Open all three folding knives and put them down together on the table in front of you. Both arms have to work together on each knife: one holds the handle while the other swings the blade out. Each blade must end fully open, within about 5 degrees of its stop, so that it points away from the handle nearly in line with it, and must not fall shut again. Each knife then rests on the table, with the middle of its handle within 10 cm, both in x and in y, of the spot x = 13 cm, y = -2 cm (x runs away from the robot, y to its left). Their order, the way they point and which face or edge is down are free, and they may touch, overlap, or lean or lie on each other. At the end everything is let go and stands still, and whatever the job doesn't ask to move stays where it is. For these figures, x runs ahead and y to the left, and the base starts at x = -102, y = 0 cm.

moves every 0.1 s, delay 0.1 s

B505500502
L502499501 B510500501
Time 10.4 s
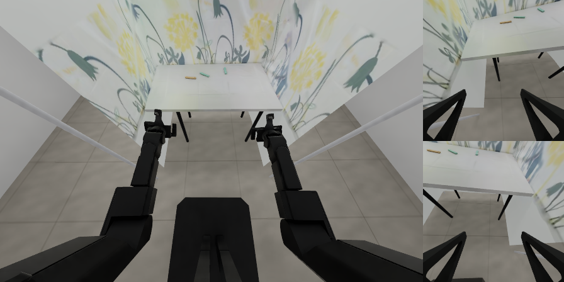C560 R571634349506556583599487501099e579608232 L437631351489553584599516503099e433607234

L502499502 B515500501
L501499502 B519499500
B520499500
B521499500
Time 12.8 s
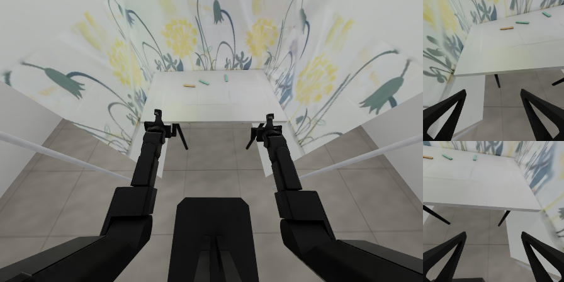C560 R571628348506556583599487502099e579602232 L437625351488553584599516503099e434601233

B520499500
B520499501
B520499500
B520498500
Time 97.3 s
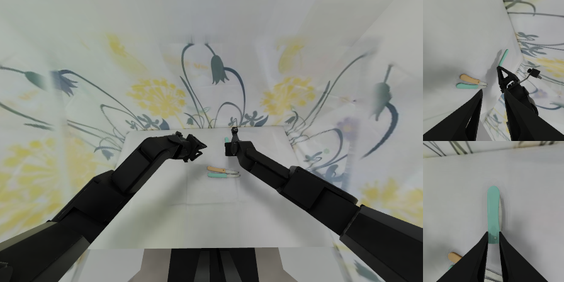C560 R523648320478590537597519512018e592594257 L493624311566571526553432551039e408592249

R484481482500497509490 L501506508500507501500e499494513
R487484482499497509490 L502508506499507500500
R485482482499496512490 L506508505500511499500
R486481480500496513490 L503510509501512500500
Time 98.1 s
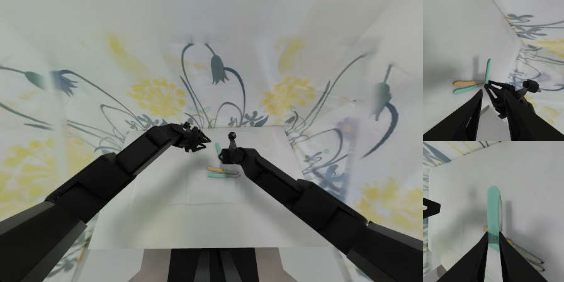C560 R511639307449581529586547518018e595597246 L498623317576564510559426532039e406585261

R500489492500498507490 L501511502499507501500
R502491495500498506490 L500510502500506501500
R498488495500497507490 L501511500500506501500
R501490495500498506490 L501512498499506501500
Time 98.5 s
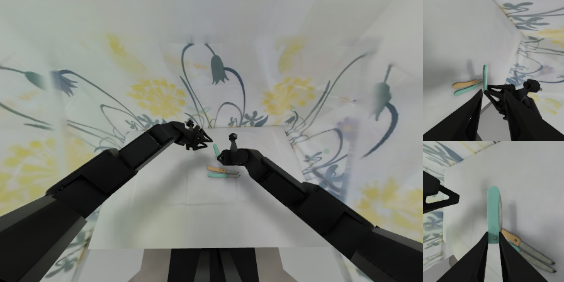C560 R510636304440576525580556520018e597597242 L499624317578563503560424525039e407583265

R501491496500499505490 L501510500500504501500
R502492496501499504490 L502510500500504501500
R500489495501498506490 L504510498499505500500
R502490495500498505490 L504510499500505500500
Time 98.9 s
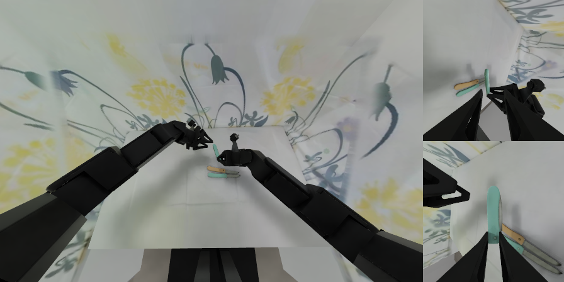C560 R509634302434571523575563521018e598597240 L499626318579562498561423520039e407582266

R503493498 L502509498
R502494500 L503507497
R501494500 L503506497
R501494500 L503506497
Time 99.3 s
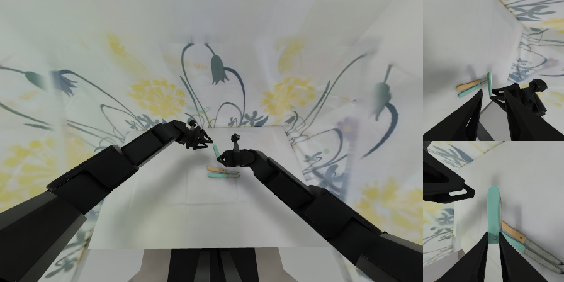C560 R510634302433570523574564521018e600596239 L499626318579562497561423518039e407582267

R501494500 L503506497
R501496500 L503504498
R500498500 L504501498
L503501499
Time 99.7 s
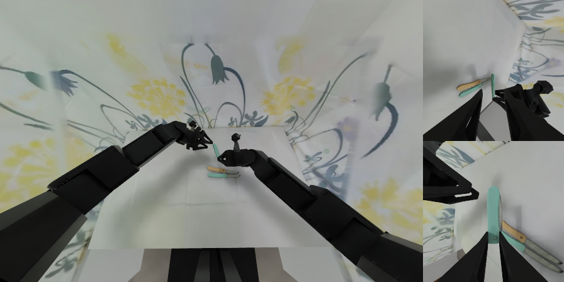C560 R510633302432570523574564522018e600596239 L499628318578562496562423518039e407582267

hold
hold
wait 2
L505505500500499501500
L510508500
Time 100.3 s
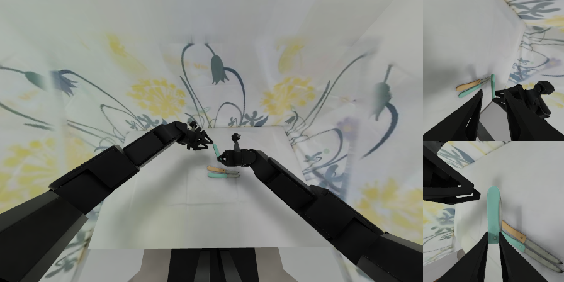C560 R510633302432570523574564522018e600596239 L500628318578563497562424518039e408583268

L510506499
L507507499500499501500
L504508500
L507507498
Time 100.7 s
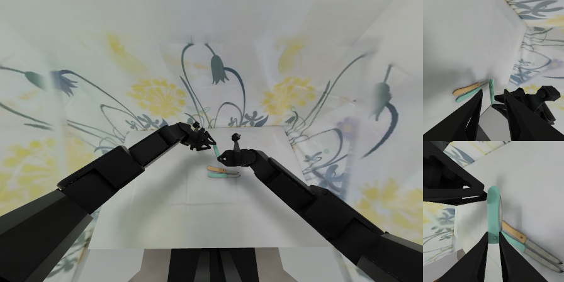C560 R510633302432570523574564522018e600596239 L503630318577563498563424518039e411584268

L507507498
L505507498
L504507499
L505506499
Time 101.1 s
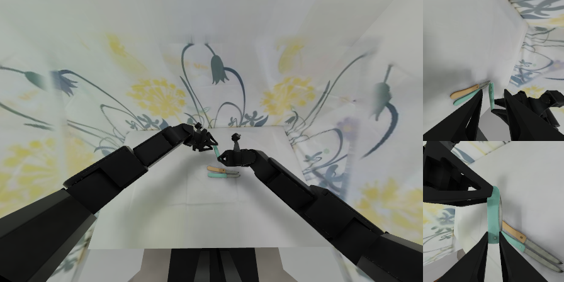C560 R510633302432570523574564522018e600596239 L506632318577564498563424519039e413585269

L504505498
L501503498
L499502499
L499502499
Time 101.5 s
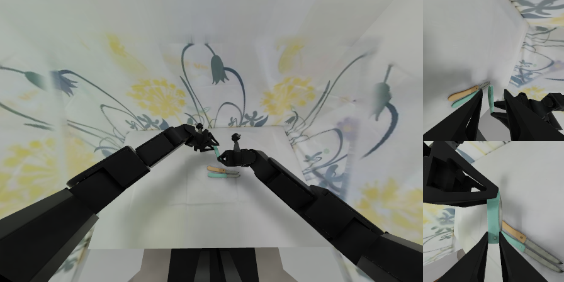C560 R510633302432570523574564522018e600596239 L507633318577563498563424519039e414586269

L499502499
L499502498
L499502499
L499502499
L499502498
L499502498
L499502498
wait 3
L499501500500499501479
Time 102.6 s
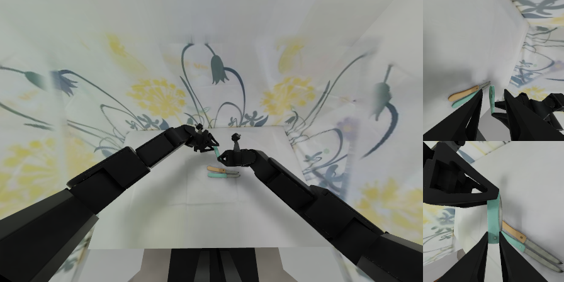C560 R510633302432570523574564522018e600596239 L507633318577563497563424519039e414586269

L499501500500499501479
L500500499500499500470
L500499499500500500484
L500498500500500500492
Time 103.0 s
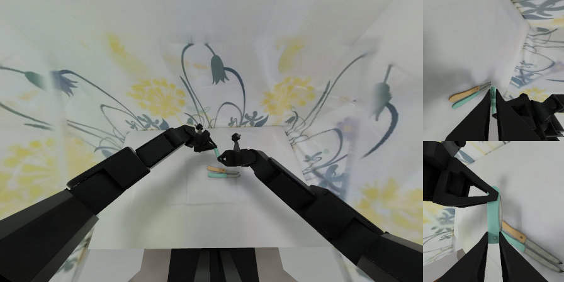C560 R510633302432570523574564522019e600596239 L507634318577564498563425519008e414586269

L501498501500500500493
L501498500500500500493
R500500500500500500528
R500500500500500500528
R500500500500500500523 L501498501
R500500500500500500505 L501498501
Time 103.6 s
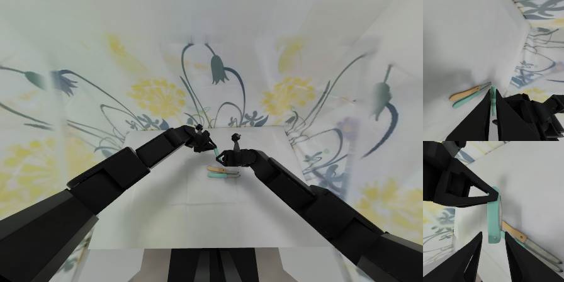C560 R510633302432570523574564522044e600596239 L507634318577564498563425520008e414586269

L500498501
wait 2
R502498500498499505507
R503495501497498509507
R511500505495498511505
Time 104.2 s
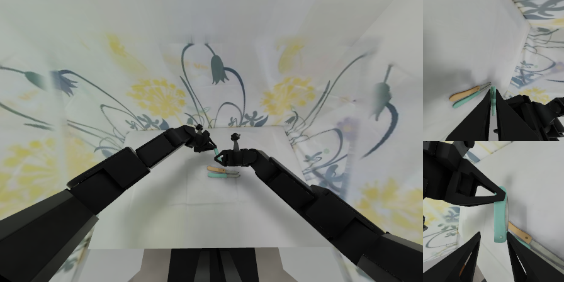C560 R508629301425563520567571524050e601595239 L507634318577564498563425520008e414586269

R513503505493497514500
R516507507492498512500 L500499498502501494493
R515508507491498511500 L499498495503502488493
R512507507491498511500 L493504491501502485493
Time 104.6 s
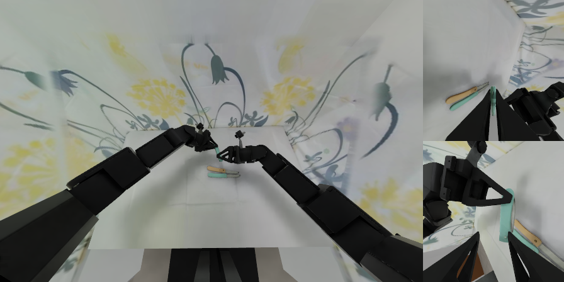C560 R510625302411544509545586522050e603594238 L508631317582557499556419514008e414587267

R511510508491498511500 L492505490501502484493
R509508510492498511500 L489507493501501485493
R506507511491498511500 L487509495501501485493
R501507509491498513500 L486512496500500485493
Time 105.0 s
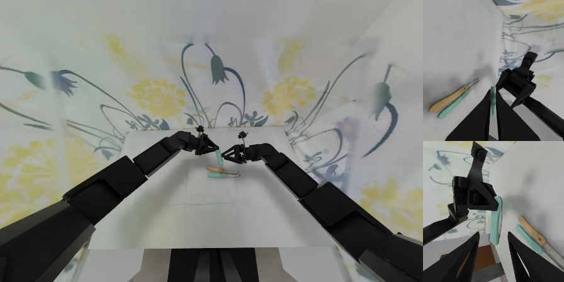C560 R514625302404528498528595513050e603594240 L508628312595532494532405505008e413590260

R499509508492499512500 L489512495500500485493
R500510506494500506500 L494512497499499492493
R498509503494500506500 L498510497498499493493
R496505501494499510500 L497502496501501488493
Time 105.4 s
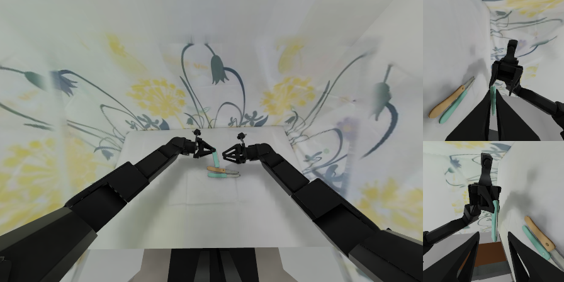C560 R514626303401514494514599506050e598596242 L506628310599515492515401501008e414593256

R495508502495500507500 L497507498500500491493e515512490
R495509502495501505500 L497512498498499494493e515512490
R496506501496500506500 L498507498498499493493
R496507501496500504500 L498507499498499495493
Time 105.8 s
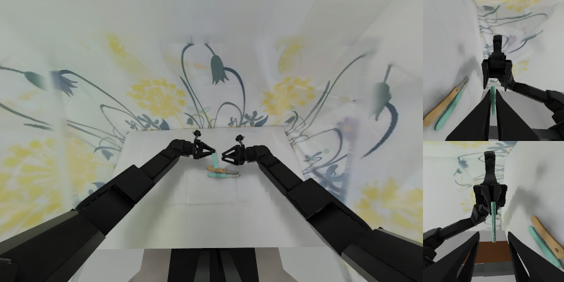C560 R512628302400504492503600501050e595598242 L505628309599502489502400499008e418596255

R496505502497501502500 L498507501
R498502503 L499507501
R499502503e500499505 L499505500
R498502503e500499505 L499505500
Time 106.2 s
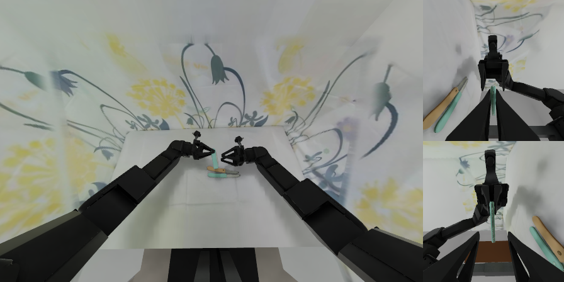C560 R512628302400501492501600499050e594599242 L505628309599501490501400499008e419596254

R499504501 L499505500
R500502501 L500504499
L500503500
hold
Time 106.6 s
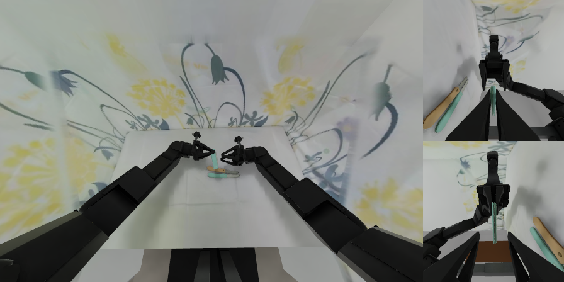C560 R512629302400501492501600499050e594598243 L505630309600501490501400500008e420596254

hold
hold
hold
hold
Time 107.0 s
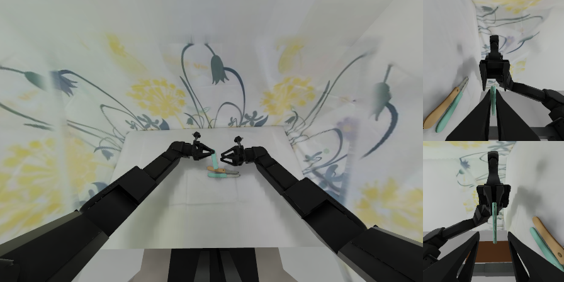C560 R511629302400501492501600499050e594598243 L505630309600500491500400500008e420597254

R496501501
R492501501
R493501500
R491499499
R490500499
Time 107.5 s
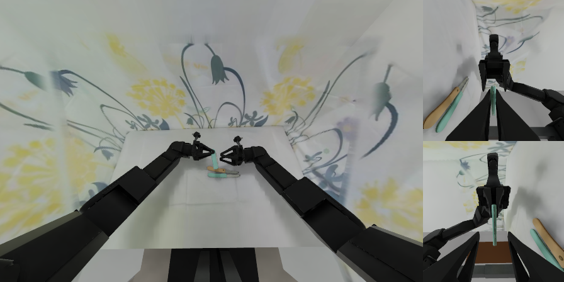C560 R510629303400501492501600498050e593599244 L504630309600500491500400500008e420597254

R489501499
R489500499501499501500
R493500499
R496500499e501499504
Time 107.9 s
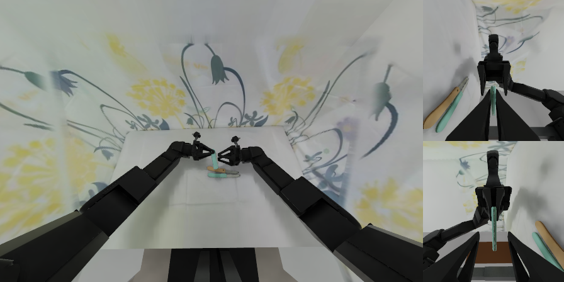C560 R507629303400500492500600499050e591599245 L505630309600500491500400500008e420597254

R498501499e502498504
hold
R503501501
R502501500
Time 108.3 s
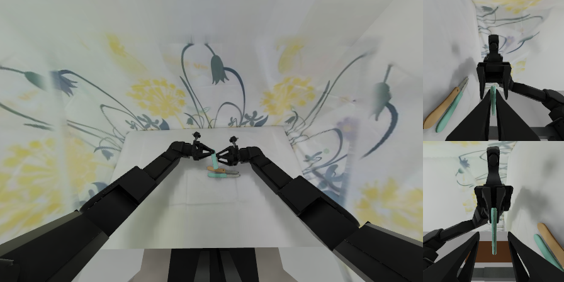C560 R506630302400500491500600499050e591599245 L504630309600500491500400500008e420597254

R502500500
hold
hold
hold
hold
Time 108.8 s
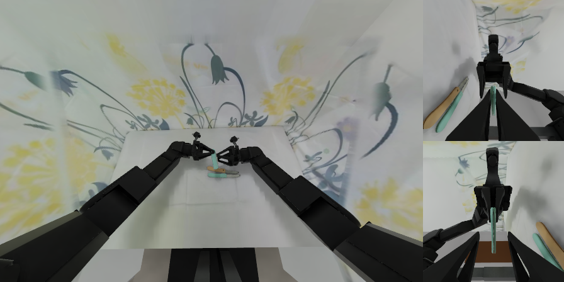C560 R506630302400501491501600499050e591599245 L504630309600500491500400500008e420597254

hold
R500499500500500500460
R500500500500500500460
R500500500500500500471
R500500500500500500491
